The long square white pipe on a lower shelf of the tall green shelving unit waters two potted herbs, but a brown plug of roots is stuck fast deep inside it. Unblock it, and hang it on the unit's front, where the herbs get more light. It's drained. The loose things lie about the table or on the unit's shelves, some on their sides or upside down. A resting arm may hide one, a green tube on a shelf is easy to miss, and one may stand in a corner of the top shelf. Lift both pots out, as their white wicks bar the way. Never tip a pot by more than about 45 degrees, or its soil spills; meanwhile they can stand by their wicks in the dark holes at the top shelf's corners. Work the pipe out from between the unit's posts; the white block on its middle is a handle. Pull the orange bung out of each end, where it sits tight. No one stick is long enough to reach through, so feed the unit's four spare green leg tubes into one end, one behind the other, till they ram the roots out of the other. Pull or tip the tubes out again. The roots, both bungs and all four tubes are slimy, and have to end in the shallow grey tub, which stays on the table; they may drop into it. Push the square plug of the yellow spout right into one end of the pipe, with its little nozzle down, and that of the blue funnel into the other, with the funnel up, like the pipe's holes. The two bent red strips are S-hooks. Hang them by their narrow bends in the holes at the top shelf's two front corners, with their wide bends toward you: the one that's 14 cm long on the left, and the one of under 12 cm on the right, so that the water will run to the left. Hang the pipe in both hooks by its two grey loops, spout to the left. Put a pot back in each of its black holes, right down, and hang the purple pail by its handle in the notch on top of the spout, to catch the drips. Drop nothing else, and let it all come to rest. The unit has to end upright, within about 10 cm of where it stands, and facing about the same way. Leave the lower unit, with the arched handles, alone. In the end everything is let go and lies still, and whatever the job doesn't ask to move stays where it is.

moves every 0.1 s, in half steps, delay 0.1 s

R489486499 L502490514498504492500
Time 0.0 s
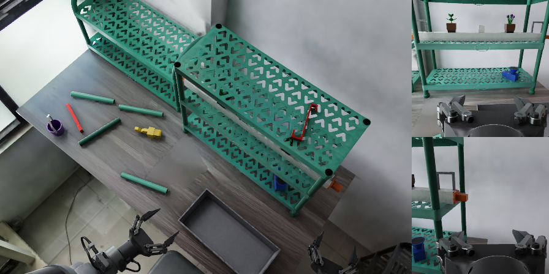C564 R594774304548525584588496452090e526766154 L473781319571529565568499426089e362726213

R478474495500498500500 L501480527498508486500
R463468508499494498500 L498468548499512482500e467516564
R457474518495492497500 L498462556496514476500e467520577
R466478519498492499500 L498470546499510482500
R467476523499492498500e529496507 L500470546500510485500
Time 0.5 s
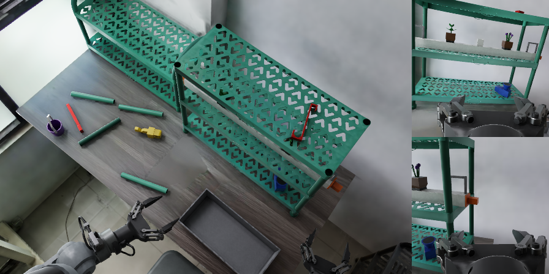C564 R587769305545526586589494455090e527766154 L474773327580518557559485421089e356729225

R460484529497492497500e534496512 L506462552497512482500
R464482528497492497500 L503464551500508485500
R467482525497492497500 L510466545500506494500
R467480525499492496500 L520458544
R463482526499492496500 L525444547502504499500
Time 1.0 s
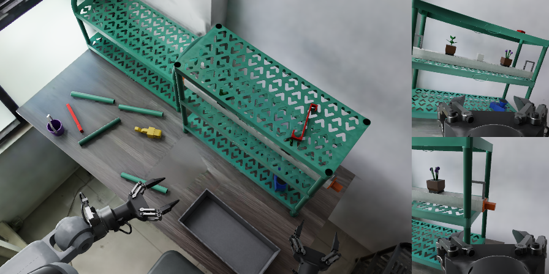C564 R579766311540528587592492461090e532767157 L476766338586510550551477417089e354735236

R477488516e534494510 L518460528
R478486518499496498500e540492510 L516460531
R471484522497494497500 L523456539501502502500
R463482526497492497500 L529440546504504501500
R474484519499494498500e529496517 L519458532
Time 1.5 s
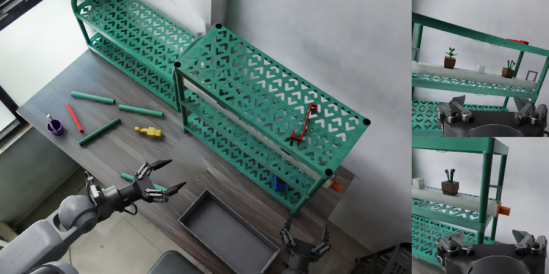C564 R571764317536530589593489466090e538766161 L482754349587511548549477416089e355740250

R476484519499494498500e536492517 L519460532502502499500
R471484522497492497500 L523454539501504502500
R465482526497492497500 L525442547
R476484519 L517462535
R474484519499496498500e537490521 L517462533502502501500
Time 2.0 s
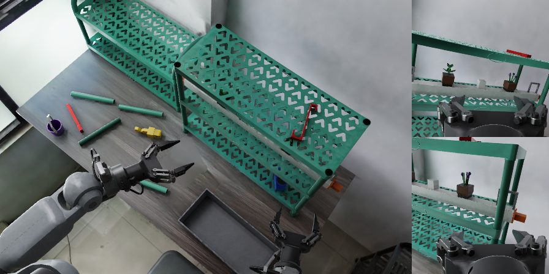C564 R564761322531532590595487472090e544766167 L488742358588511546547478414089e356743265

R469484523499494498500e546486527 L523458539
R465482526499490496500 L525446549502502501500
R478488518497494497500 L519466532
R471484522498494499500e542486534 L519486542502496506500e502478564
R457480532498492499500e573468549 L527500557501490510500e504472579
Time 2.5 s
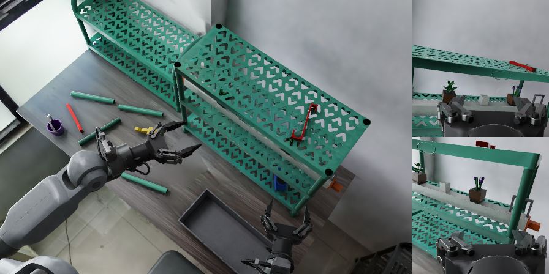C564 R557759326527533590596485477090e550765173 L493733367588512545547480414089e359744280

R468480527498492494500 L523498548504492507500
R485482531501496498500 L519522540503490510500
R494488539502500501500e524490545 L517544549504482514500
R492484548503500505500e526490553 L522548550504480514500e522492550
R496486532 L516532529502488508500e510486539
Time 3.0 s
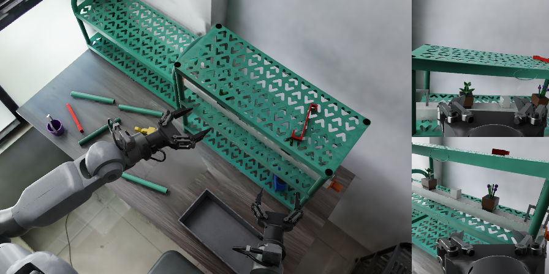C564 R551756335524534591597486480090e560761184 L498738381580519557559488420089e363741294

R511486541507504504500 L513530527503490510500
R518488551510506508500e516492543 L514536538503486512500
R520490551509506510500e522484546 L516534535503488510500
R519490540506506507500 L514528529502490508500
R515490533505506505500 L511522524502490506500e519500526
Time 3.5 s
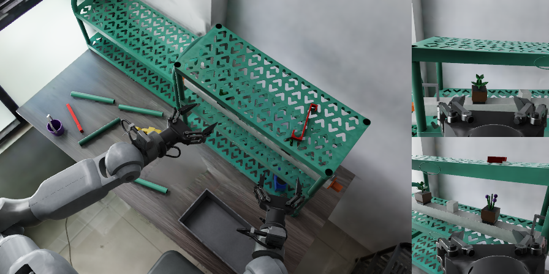C564 R554753345525530592597493476090e564759194 L501745389571523566569495428089e369743302

R505492528505502505500e519484526 L509518518499492504500e511492524
R508494521503502503500e528476521 L506516515501496504500
R514496515502502499500 L504512514501496504500
R510496516502502501500 L503512512501496504500
R508498514503502503500 L505510511501496502500
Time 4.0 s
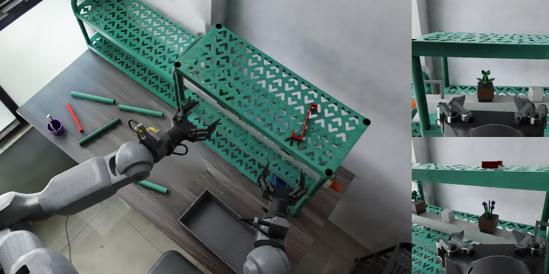C564 R556752351526527592596497473090e567757199 L503749394566525570573499432089e373743306

R504494515e519482516 L503512512499496502500e507492517
R504496515503502503500e524478519 L504512509501496504500e503486520
R508496508 L502504508
R505500503 L502504501
R504500499
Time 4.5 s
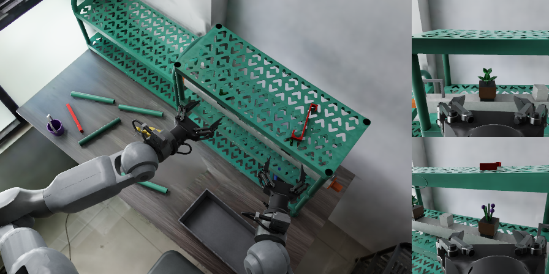C564 R557751354527526593596500472090e569755202 L504751396564526572575501434089e374742309

R504502499
hold
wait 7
R507504519500500500486 L512506513500498500474
R514510536500500500486 L524510527500496500474
R512510546500498500490 L531516533498496499483
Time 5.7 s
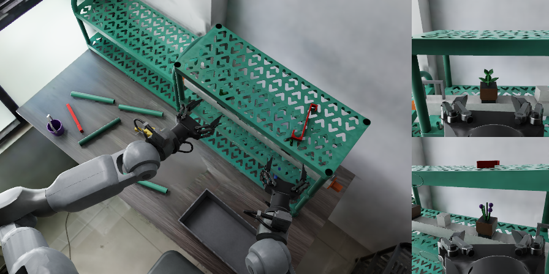C564 R559752356527526592596500472083e570754203 L505752398563526573576501435074e376743310

R508508545e507486533 L530514534
R508506539e510486530 L524512529e526500522
R504504532 L520510522e520494522
R503504526 L515508519500498500500
R499502521 L514506513
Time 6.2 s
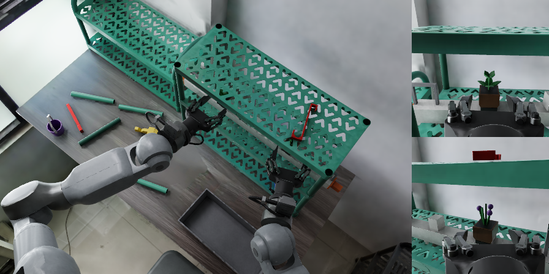C564 R562755364527526593596500472077e571752209 L511754405562526574577500436064e384746314

R498500517 L513506509
R496500518 L511504510
R496500518 L511506510e506492513
R498500517e507490513 L511504510e506490515
R498500515e509488510 L506504509
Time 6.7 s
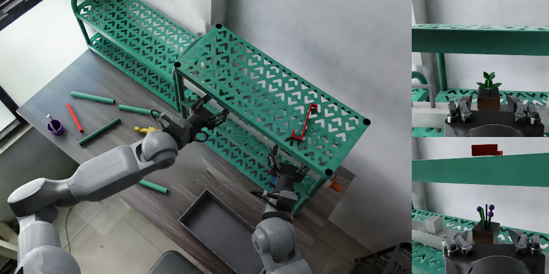C564 R563756369527527593596500472077e570752213 L514755408562526574577500436064e387746316

R500498508501498498460 L505502505500500500460
R499500502499498498460 L504502499500500500460
R498500501500498500460 L503502497500500500460
R498498501500500500460 L503502497500500500463
R500498500500500500460 L503500497500500500463
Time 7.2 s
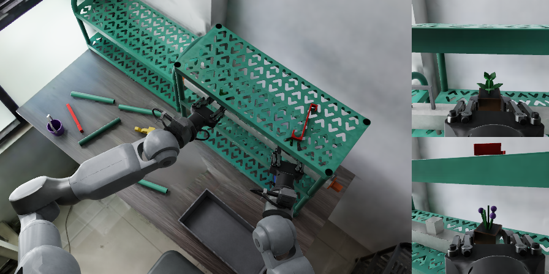C564 R563756370526526593596500473050e571750214 L515756409561526575577501437038e388746317

R498500501500500500460 L503500497500502500463
hold
hold
hold
hold
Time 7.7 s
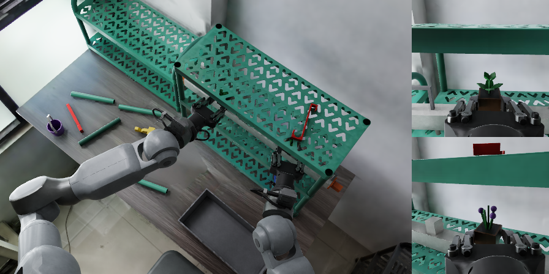C564 R563756370526526593596500473050e571750214 L515756409561526575577501436038e388746318

R498484501 L500486500
R498468501 L500472500
R497448503 L500450500
R497434503 L500438500
R496448501 L500452500
R494466502e516480504 L499472498e491476515
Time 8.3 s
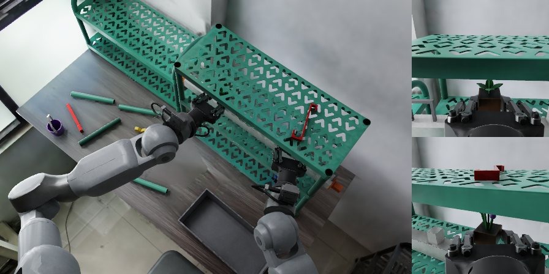C564 R563748370527527593596499472050e572748215 L515748409562527574577501436038e388744319

R479486483e514486492 L482488480e469470506
R467488463 L469490461
R456494450 L461498446
R450504443 L456498443499504498490
R448504443 L454498444
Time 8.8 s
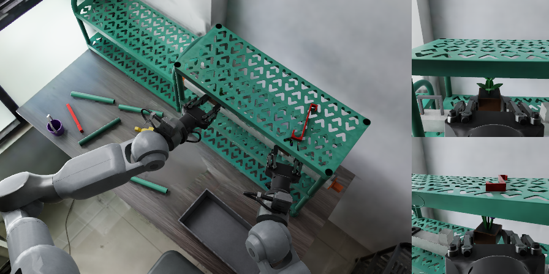C564 R557745363527526593596499472050e574748213 L508746401562526574577501436038e378737318

R448504443e506502469 L455498446500506500490
R450502443e507498471 L455496446500508500490
R449502441 L451492449500506500490
R462500458 L469496461
R470488458500494500490 L472476480500512500490
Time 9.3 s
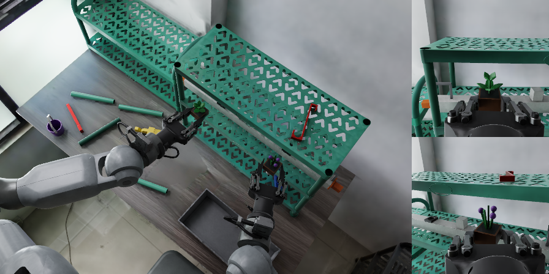C564 R545745349527526593596500472050e574749206 L496745389565526572574500433038e362717313

R478474450500494500490 L462462496500514500490
R488480464 L474460503505510503490
R494488479e520476489 L495484489503510505490
R522458480500492500490e546446471 L482458511500518500490e519370487
R546416478501484498490 L472414534501526498490
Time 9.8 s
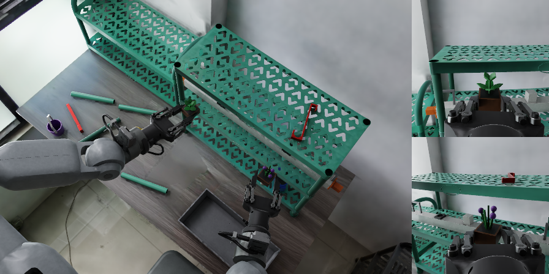C564 R541743341524527593597500475050e576747202 L490738388571525566568501427038e360679317

R576388476503486495490 L456388561510524497490
R580388475503486495490 L459394556508526498490
R582384474503486497490 L460394558506524498490
R582388474503488497490e536394424 L460390560505524497490
R592408496503492495490e528408449 L479408568505520497490
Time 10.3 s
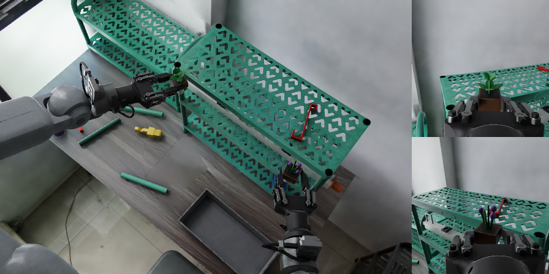C564 R554718335505528596600502494050e589726186 L483712397588522541542501409038e361656309

R597430514502494493490 L494428580505514497490
R583464532 L517470574502508499490e524540554
R569484544 L530496573
R553498552e511480532 L537508563498500501490
R530498535e509472520 L525506541
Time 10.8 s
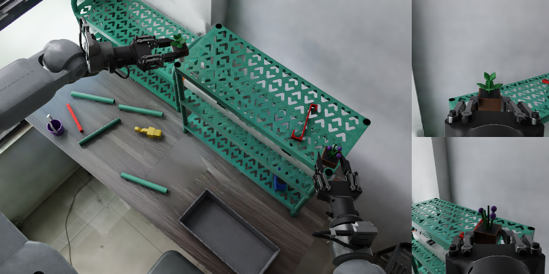C564 R573707342502526596600499498050e593715183 L486701414592521533533502406038e367661319

R536494534500498500490 L526506543
R540496543 L535510553499500502490
R555500552 L541512560
R533498537 L528506544
R533498537e507478527 L526512545499498502490
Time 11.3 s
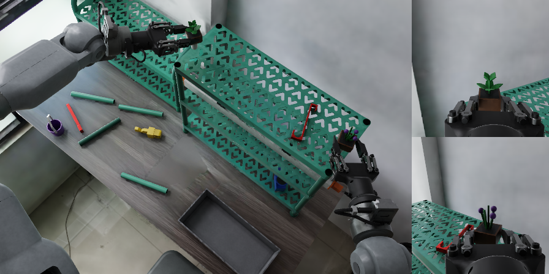C564 R583708351501527596600499499050e594712190 L493703425592522532533502406038e381657328

R541498545e507472533 L533512555
R553498550 L541510562e569520542
R534494536 L525508547e547520529
R530496535500498500490 L524508543498498501490
R533496539 L529506546
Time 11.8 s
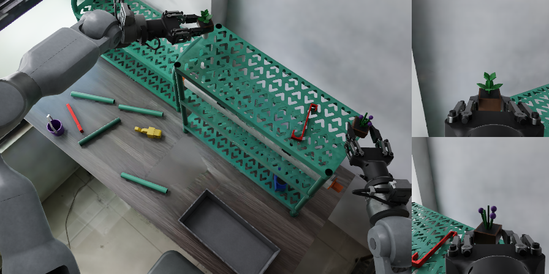C564 R594708361501527596600500499050e595708198 L502706438591524533533501406038e397660337

R537496538 L530508544499500502490
R525496533e501478527 L520508538
R517496526e501476520 L515504533
R510496516 L509502520
R507494513502498499490 L508502516
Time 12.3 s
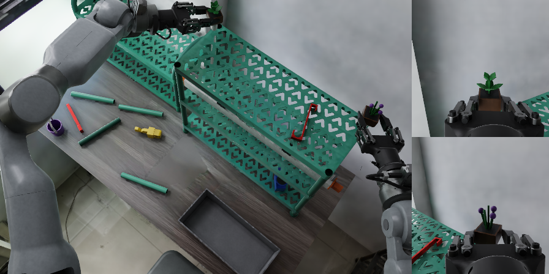C564 R602709369501527596600500499050e595705205 L508707447591526532533501406038e409664342

R507496513 L510502514
R509498512 L510502514
R507496513 L507502513
R506496513e501480510 L507502513
R507496513e503478510 L509502512
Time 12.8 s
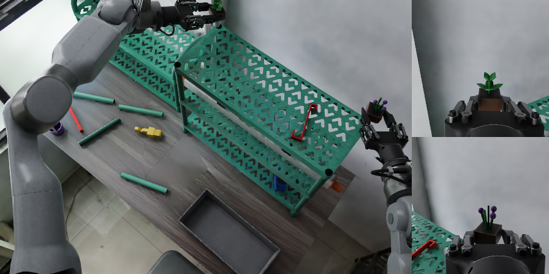C564 R604709372500527596600500500050e595704208 L510708450591526532533501406038e414667344

R506496509 L509502512
R502494506 L504500507
R497494503
R495494503
R494496502
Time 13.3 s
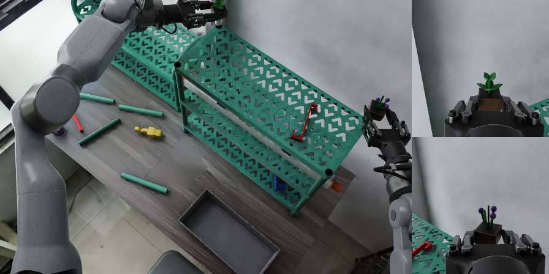C564 R606709373500527596600499500050e595702209 L511708452591526532533501406038e416668345

R496498501
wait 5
R498502501 L500504500
R500504500 L500506500
R500510500 L501508502
R502516499 L501510502
R504520499 L502512501
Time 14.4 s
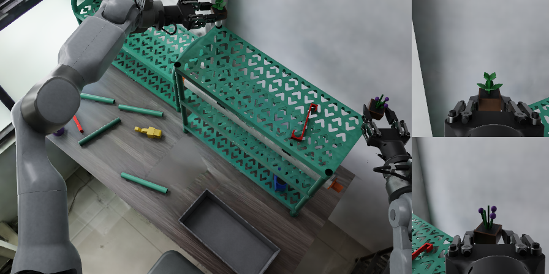C564 R605709373500526597600499500050e595702209 L511710452591526532534500406038e416669345

R504520499 L502512501
R506514498 L502508499
R506514498 L504508499
R506516498e501494498 L504510499
R504518499e501492498 L504512499
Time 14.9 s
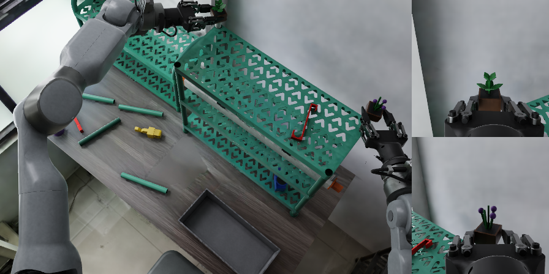C564 R605712373499526597600499501050e595703209 L511712452591525532533500406038e417671346

R507516496 L502512499
R507516496 L500508500
R507516496 L500506500
R507516496
R507516496
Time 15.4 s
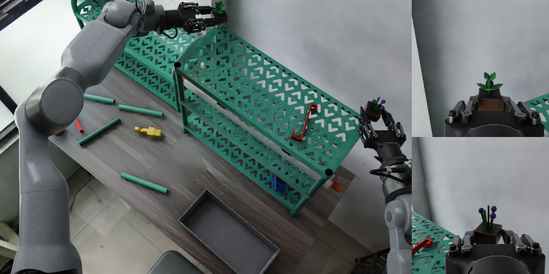C564 R605712374499525597600499501050e595702209 L511713452591525532533500406038e417671346

R507516496
R507514496
R507514496
R507514496
R509506496 L501490498
R511498495 L501478498
R511490495496502499490 L500470500
R511484495 L500468500
R506478498 L500480500
R504482499 L502488499
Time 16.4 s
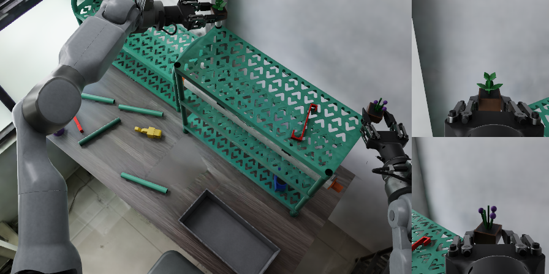C564 R606712373500528596600499500050e595701209 L511709452591526533533500406038e417669345

R502488499
R502486499
R502486499
R500486500
R500488500
R501488502
R501488502
R500488500
R500488500
R500488500
R500488500
R500486500
R499488502
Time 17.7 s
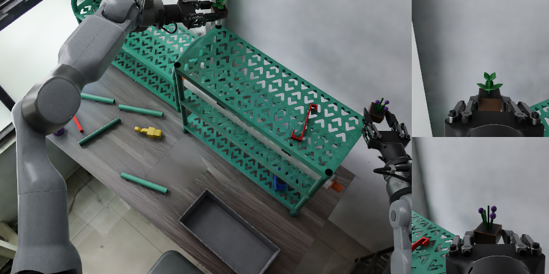C564 R607711373501528596600499500050e595700208 L511708452591525532533501406038e417669345

R499492502
R498494501
R498494501
R498494501
R498494501
R498494501
R498496501
hold
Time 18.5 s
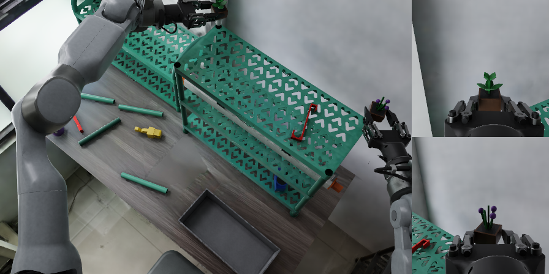C564 R607710373500527596600499500050e595700208 L511708452591525532533501406038e417669345

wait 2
R499500502 L500502500
L500504500
R497502503 L500510500
R497506503 L500514500
R497510503 L498518501
R495516503 L498518501
R497514503 L498512501
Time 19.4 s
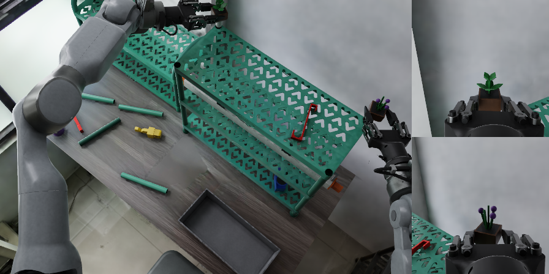C564 R607710373500527596600499500050e595700208 L511710452591526532533501406038e417670345

R497516503e501492502 L496512501
R497518503e501494502 L497512503
R500516500 L497514503
R502510499 L499514502
R502510499 L498510501
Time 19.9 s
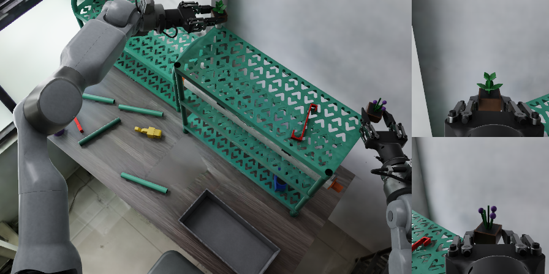C564 R606713373500527596600499500050e595700208 L511713452591525532533501406038e417670346

R502510499 L500508500
R502508499
R502508499
R502506499
hold
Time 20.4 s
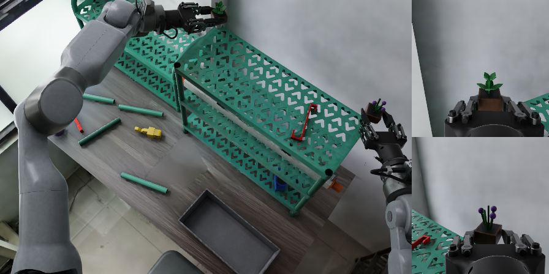C564 R606713373500527596600499500050e595700208 L511713452591526532533501406038e417671346

hold
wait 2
R500506500 L500504500
R500512500 L498510501
R500516500 L498512501
R500514500 L498512501
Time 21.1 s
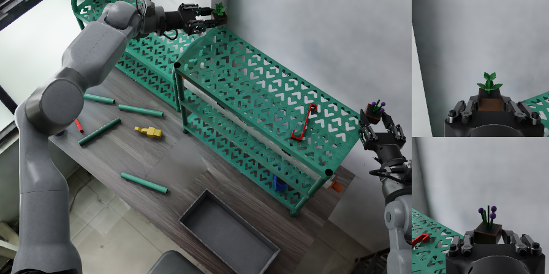C564 R606715373500527596600499500050e595700208 L511715452591525532533501406038e417672346

R500508500498502501528 L500506500500500500528
R500502500498502501528 L500502500500500500528
R498500501500500500524 L498500501500500500524
R496498501500498500508 L498500501500500500507
R496498501
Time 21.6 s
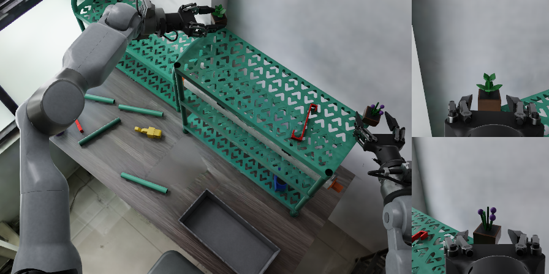C564 R606716373501528596600499499075e595701208 L511716452591525532533501406064e417672346

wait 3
R500500500
R499500498 L498500499
R500492475 L475494490
R498486453 L452488482
R505482447 L444486467499498502500
R506484453 L452490451497496505500
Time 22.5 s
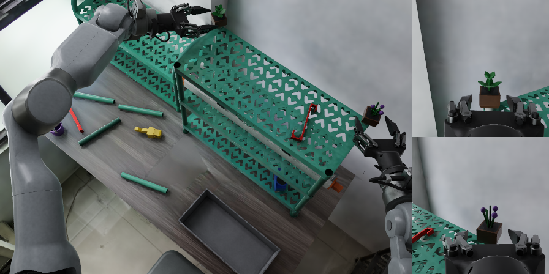C564 R605715368500528596600499500076e596700204 L504715450591526533534501406064e410669344

R504486460 L460488442
R502490475 L470496433497498503491
R503494489 L475502430495494505491
R501496496 L481500422493496506494
L489500443e442498468
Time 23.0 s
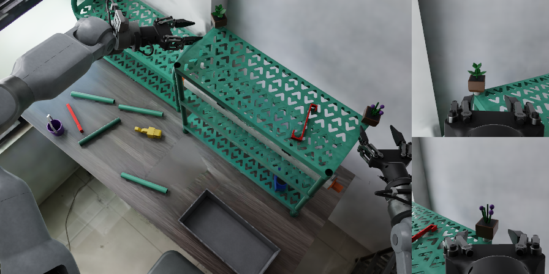C564 R606713361501528596600499500076e596700197 L494713436588530537539500408056e390660334

L488502445497498505500e440508468
L481500437497494505500
L484494424497496505500
L489500443
L488498445497498503500
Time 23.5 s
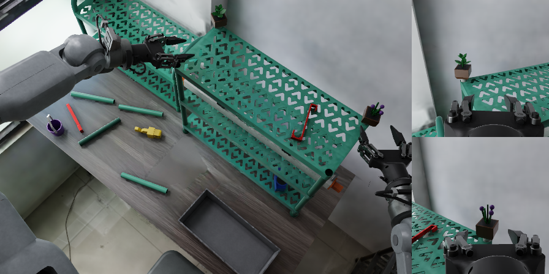C564 R606713361500528596600499500076e597700197 L489714421585536540543500409056e373661324

L477502438496494507500
L480500425498494507500
L490496445e454536467
L502508444498496501500e464538474
L502520437499492502500
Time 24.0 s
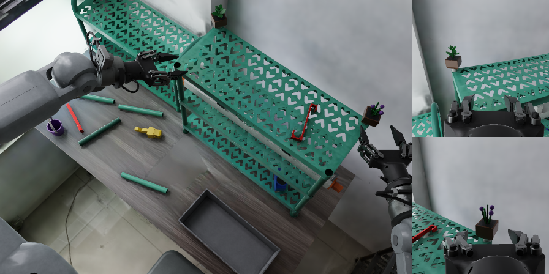C564 R606713361501528596600499500076e597700196 L483714408580540544548500412056e361667315

L509520431499496502500
L525530446500496500500
L539540459502494499500
Re502488499 L546552455499494498500
Re502488499 L533530467
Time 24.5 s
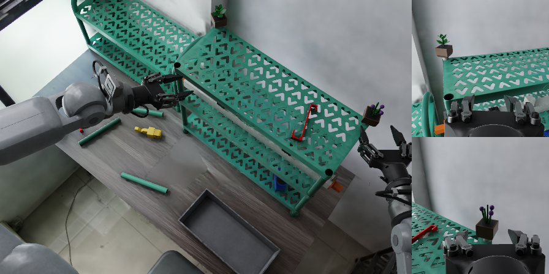C564 R606713361500528596600499500076e597699196 L488722396577540550554500416056e358673313

L533530467501496498500
L540536471503492497500
L550552454501494496500e530498534
L533534469
L534540466501498502500
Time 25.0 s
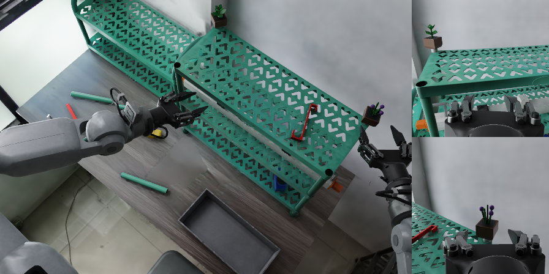C564 R606713361501528596600499500076e597698196 L497731389575537555559500420056e362678319

L539542469502492499500
L548554454502494499500
L533542467
L538538473498496501500
L549536481499490498500
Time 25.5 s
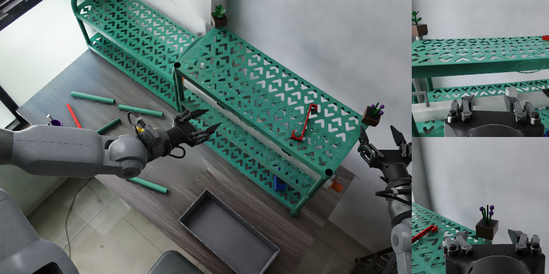C564 R606713361501528596600499500076e597698196 L506740382572535559563500423056e375668328

L559544472500492500500
L537532482
L539524492501494502500
L544522501501490502500
L552520493501494502500
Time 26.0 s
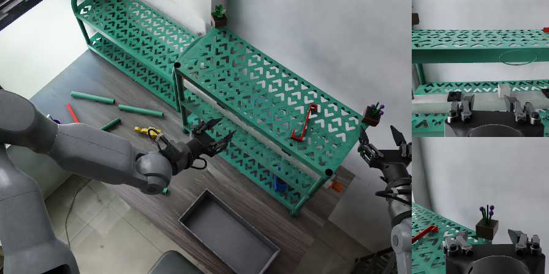C564 R606713361501528596600499500076e597698196 L518748379567534566571500429056e398665340

L537516500500492500500
L531512498e541518514
L518508499500498500500e521518509
L515508500501496502500
L516506500
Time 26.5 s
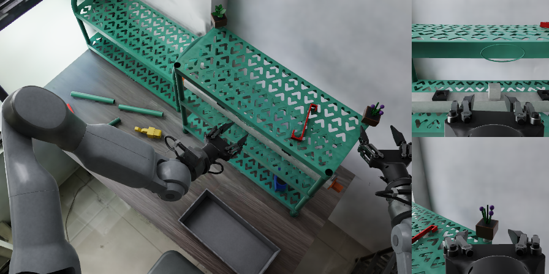C564 R606713361501528596600499500076e597698196 L526752379563535569574500433056e411668344

L518504497502498499500
L513506501
L514506498500498500500e514516507
L513504503500496500500e512516505
L513502501
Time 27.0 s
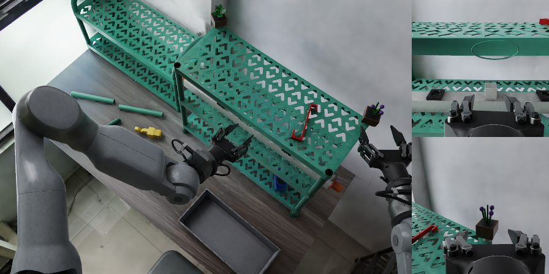C564 R606713361501528596600499500076e597698196 L529753379561534571576500435056e416669345

L506502498
hold
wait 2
L509506510
L520512520501498502500
L524512529
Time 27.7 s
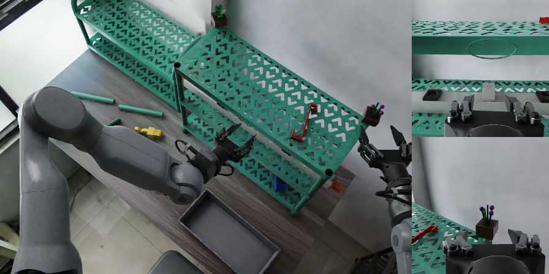C564 R606713361501528596600499500076e597698196 L531755380561535572576500435056e418671346

L524510527
L517510525
L513510517
L510506514e503514503
L506504509e499512502
